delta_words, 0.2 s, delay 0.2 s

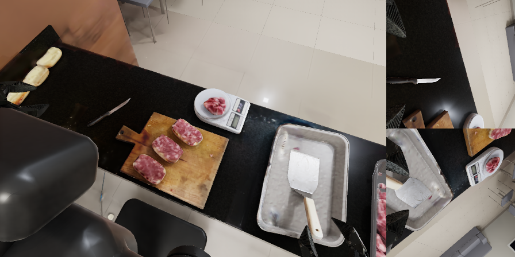R 297 551 25, 13 55 83, 77 -58 26, 57. L -494 573 418, 58 61 54, 69 -1 -73, 95. Camera 775, -1 89 46, 100 1 0

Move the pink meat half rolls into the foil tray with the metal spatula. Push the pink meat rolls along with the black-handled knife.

R right 7 down 23 near 17 tipnear 2 ccw 4 tipright 11 close 1 L right 14 down 23 away 3 tipnear 1 cw 1 tipleft 1
